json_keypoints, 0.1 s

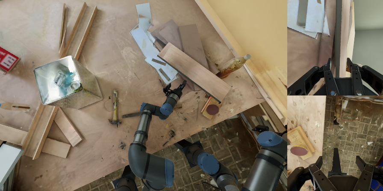R 42 -667 253, 0 -1 -100, -99 -13 0, 88. L 562 -434 145, 45 -80 -41, 21 -35 91, 46. Camera 439 -38 1083, 17 -7 -98, -40 -92 0
{"right": {"points": [41.6, -665.7, 373.3, 95.1, -659.8, 253.3, -11.6, -673.3, 253.2]}, "left": {"points": [508.8, -338.3, 193.9, 569.4, -445.3, 174.9, 555.4, -422.4, 115.0]}}

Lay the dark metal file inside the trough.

{"right": {"points": [41.7, -665.8, 373.2, 95.0, -659.7, 253.1, -11.7, -673.3, 253.2]}, "left": {"points": [483.4, -292.8, 217.6, 556.8, -382.0, 171.2, 530.2, -351.8, 118.5]}}
